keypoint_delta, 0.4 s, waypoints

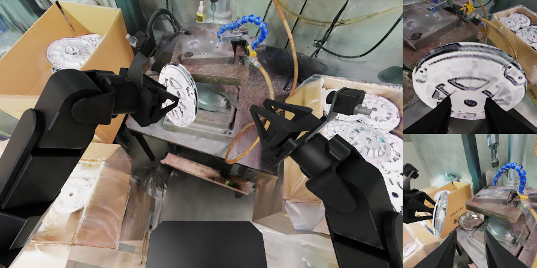R 111 257 205, -57 1 82, 80 21 56, 35. L -68 290 263, 62 58 53, 68 -5 -73, 40. Base. Camera 668, 0 86 51, 100 0 0

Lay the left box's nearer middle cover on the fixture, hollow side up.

R500500500496499498504501503 L545486510487485526545480469 B500500500
